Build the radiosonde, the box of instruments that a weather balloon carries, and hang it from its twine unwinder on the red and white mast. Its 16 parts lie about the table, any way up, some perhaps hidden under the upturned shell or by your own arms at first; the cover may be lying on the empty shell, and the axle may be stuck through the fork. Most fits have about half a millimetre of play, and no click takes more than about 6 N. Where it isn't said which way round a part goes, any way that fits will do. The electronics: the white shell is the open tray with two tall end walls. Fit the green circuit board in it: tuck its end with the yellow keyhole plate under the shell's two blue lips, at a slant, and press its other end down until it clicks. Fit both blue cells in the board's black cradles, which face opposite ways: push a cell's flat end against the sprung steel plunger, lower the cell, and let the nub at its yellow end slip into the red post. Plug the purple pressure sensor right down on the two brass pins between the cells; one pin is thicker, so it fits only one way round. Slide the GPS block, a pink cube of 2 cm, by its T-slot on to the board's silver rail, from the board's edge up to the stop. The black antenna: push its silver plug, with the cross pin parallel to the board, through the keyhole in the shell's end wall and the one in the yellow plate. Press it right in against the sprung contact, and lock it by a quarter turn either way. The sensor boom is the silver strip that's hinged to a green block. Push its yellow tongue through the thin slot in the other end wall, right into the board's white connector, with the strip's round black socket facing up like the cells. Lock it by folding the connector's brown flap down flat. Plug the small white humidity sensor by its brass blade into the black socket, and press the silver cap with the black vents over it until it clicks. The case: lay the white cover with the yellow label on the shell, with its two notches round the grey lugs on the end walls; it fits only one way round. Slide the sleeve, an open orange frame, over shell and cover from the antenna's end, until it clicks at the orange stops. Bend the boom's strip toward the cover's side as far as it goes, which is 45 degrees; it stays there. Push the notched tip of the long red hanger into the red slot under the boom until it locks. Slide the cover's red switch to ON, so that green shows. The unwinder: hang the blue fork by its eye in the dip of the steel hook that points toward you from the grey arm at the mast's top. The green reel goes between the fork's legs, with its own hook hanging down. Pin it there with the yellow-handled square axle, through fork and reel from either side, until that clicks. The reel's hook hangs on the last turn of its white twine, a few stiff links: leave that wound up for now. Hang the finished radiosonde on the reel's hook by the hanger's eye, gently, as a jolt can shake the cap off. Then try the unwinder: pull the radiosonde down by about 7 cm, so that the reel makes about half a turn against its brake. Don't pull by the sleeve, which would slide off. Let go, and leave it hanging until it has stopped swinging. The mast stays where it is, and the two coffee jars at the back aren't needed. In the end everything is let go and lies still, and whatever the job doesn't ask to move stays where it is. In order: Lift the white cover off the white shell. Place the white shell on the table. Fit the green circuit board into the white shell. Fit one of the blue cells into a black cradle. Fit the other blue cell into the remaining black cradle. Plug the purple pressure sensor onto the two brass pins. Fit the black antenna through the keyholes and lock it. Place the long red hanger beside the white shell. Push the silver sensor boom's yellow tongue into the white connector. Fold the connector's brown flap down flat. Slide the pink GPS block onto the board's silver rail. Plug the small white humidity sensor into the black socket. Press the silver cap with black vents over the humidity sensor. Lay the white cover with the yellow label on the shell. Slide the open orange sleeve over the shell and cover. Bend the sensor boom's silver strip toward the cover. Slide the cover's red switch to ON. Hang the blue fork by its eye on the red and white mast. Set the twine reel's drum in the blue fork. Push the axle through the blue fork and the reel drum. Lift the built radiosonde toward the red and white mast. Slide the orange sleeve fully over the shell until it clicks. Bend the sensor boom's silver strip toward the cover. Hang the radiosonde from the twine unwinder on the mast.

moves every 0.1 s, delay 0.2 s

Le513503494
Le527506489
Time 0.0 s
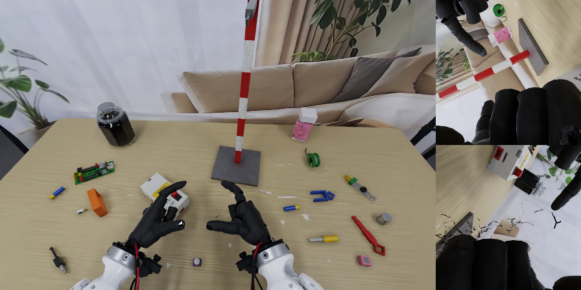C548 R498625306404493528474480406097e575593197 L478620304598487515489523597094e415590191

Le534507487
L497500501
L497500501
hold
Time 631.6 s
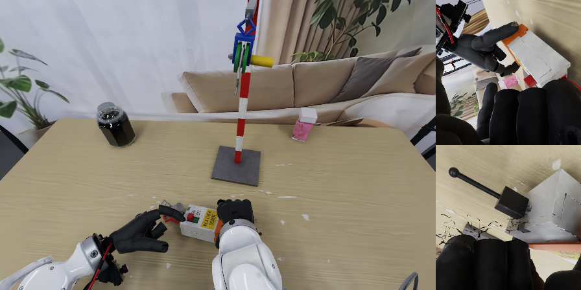C548 R508641304473596506473499404075e557598203 L471621290596488475528535589060e385571209

R501497503497500499490 L503502496487489490500
R501497502497499499490 L503502497487489491500
R500498502497499499490 L504503497486489491500
R501497502 L504502497486489491500
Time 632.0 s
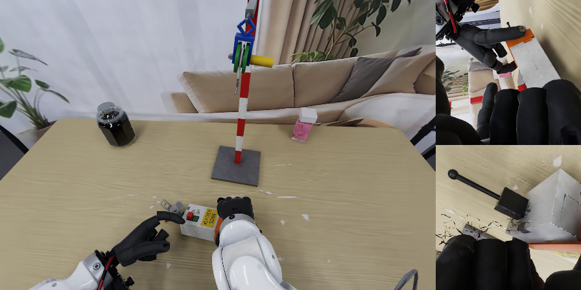C548 R508641305473596503473496404075e557598205 L472622289596473492521547586060e386572205

R500497503497500499490 L503502498486489492500
R500498502497500499490 L503502498486489493500
R500497503497500499490 L504501498485489494500
R500498502497499499490 L504501498485489494500
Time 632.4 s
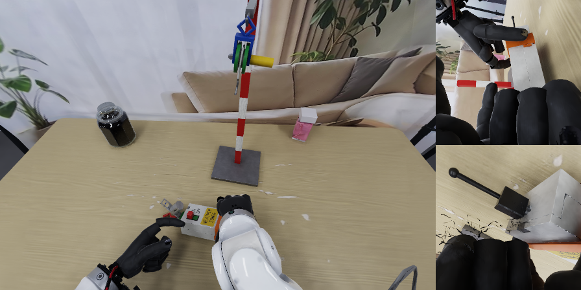C548 R508640305473596499474492404075e556598207 L473623289591461517513563576060e387573200

R501497502497499500490 L504501499485490493500
R501497502 L504502500485490494500
R501497502498500499490 L503502500484490495500
R500497502497500499490 L503501500484491495500
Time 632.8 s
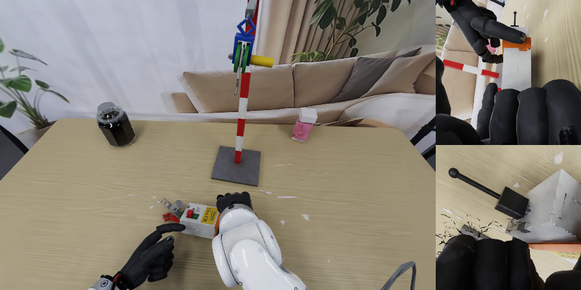C548 R508640306473596496475489404075e555598210 L474625288583460539508578562060e388573196

R500497502497500499490 L503501501484491495500
R501497503497500499490 L504501502483491496500
R501498502497500499490 L504501502483492496500
R501498502497500499490 L504500503484492496500
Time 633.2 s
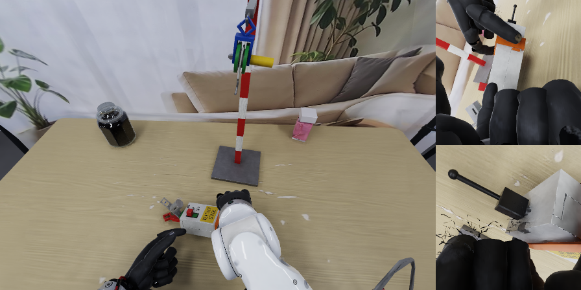C548 R508639307474596492475486404075e555598212 L475626289574468559506591542060e390574194

R500498502497499499490 L503501504483493497500
R500497502497499499490 L503501504483493497500
R500497502 L502500507483494497500
R501498502497500499490 L503501506482494497500
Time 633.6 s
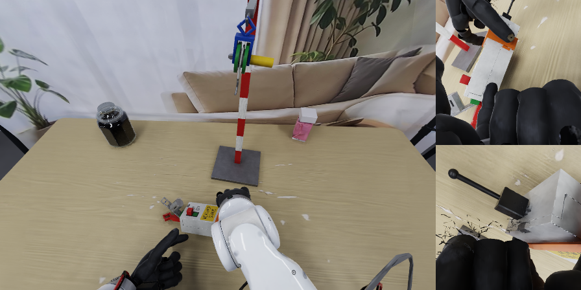C548 R508638307475596489476482405075e554598214 L477628289566482573507598517060e394578193

R501498502497500499490 L502500509483495498500
R500497502497500499490 L503500509484496497500
R500498501 L500499508491497498500
R501498501 L500501507491497499500
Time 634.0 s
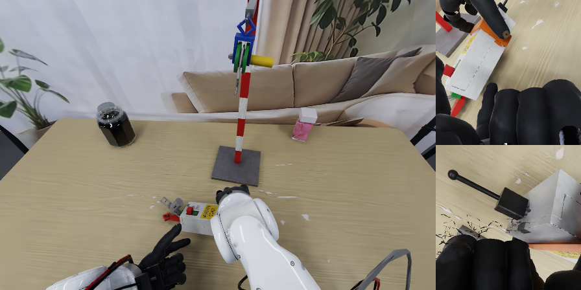C548 R508638308475596486476479405075e553598216 L478630290560501580511599491060e400583195

R501498501498500499490 L501505506485497499500
L501501507489498499500
L499499507497498500500
L499500502
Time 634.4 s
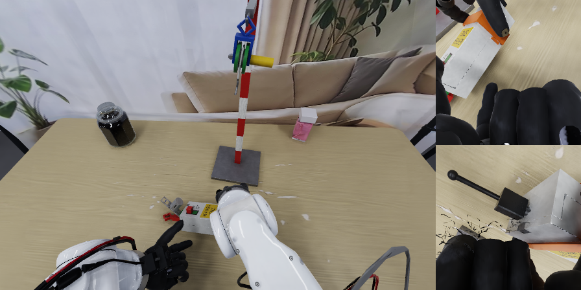C548 R508637309475596484475478406075e552598218 L479631292558514581513596474060e405588200

hold
hold
hold
hold
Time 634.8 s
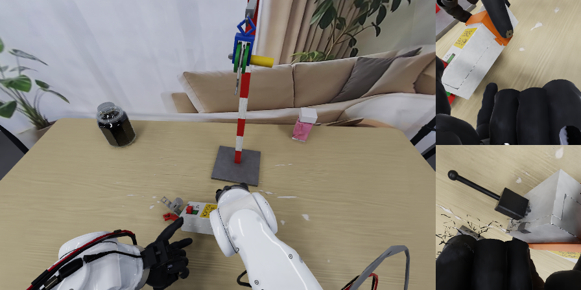C548 R508637309476596483475477406075e552598218 L479630293557515581514595473060e406589201

hold
L508507503
L517514506
L523516508500501500500
L521514509
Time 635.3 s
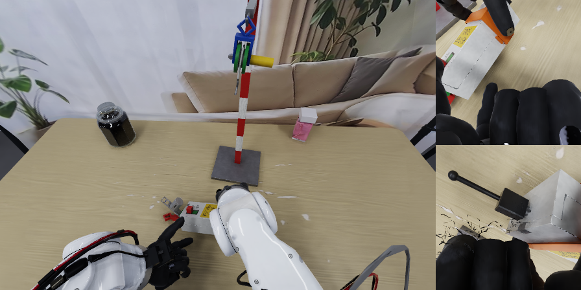C548 R508637309476596483475477406075e552598218 L480632294556515581513595473060e408589202

L513508507
L509504509
L508503512
L509502512
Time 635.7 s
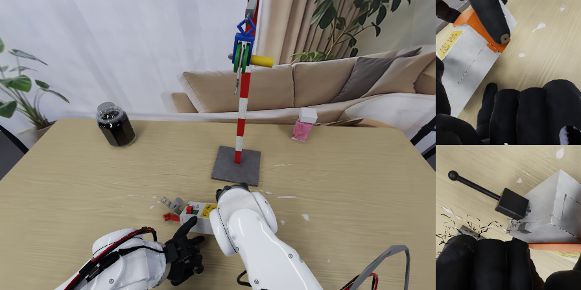C548 R508637309476596483475477406075e552598218 L487637297556515581513595473060e413593206

L506502507
L504501506
L504502506
L505501506
